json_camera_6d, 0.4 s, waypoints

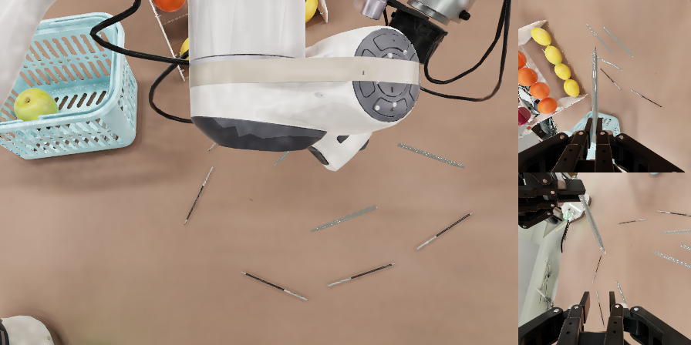R 153 -80 720, -43 78 44, 9 -45 89, 28. L -8 -98 685, -30 -8 95, -4 100 7, 10. Camera 851, -12 -40 -91
{"right": {"position": [0.153, -0.080, 0.720], "rotation": [-0.896, -0.428, -0.121, 0.095, -0.450, 0.888], "gripper": 0.028}, "left": {"position": [-0.008, -0.098, 0.685], "rotation": [0.954, 0.017, 0.298, -0.040, 0.997, 0.070], "gripper": 0.010}}

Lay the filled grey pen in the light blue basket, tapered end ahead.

{"right": {"position": [0.163, -0.039, 0.715], "rotation": [-0.525, -0.649, 0.551, 0.759, -0.062, 0.649], "gripper": 0.029}, "left": {"position": [-0.155, -0.128, 0.728], "rotation": [0.737, -0.641, 0.216, 0.674, 0.720, -0.163], "gripper": 0.000}}
